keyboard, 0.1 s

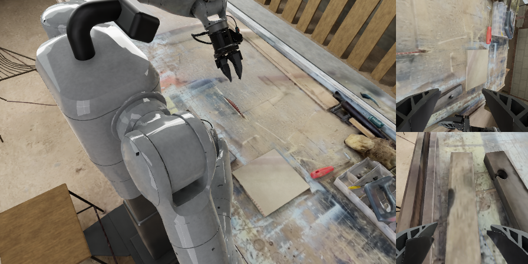R -36 809 552, -27 77 58, 91 0 42, 69. L 132 642 732, 37 71 -60, 37 -71 -60, 55. Camera 840, 1 79 61, 100 -1 0

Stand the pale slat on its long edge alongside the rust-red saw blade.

R> a1 f1 w1
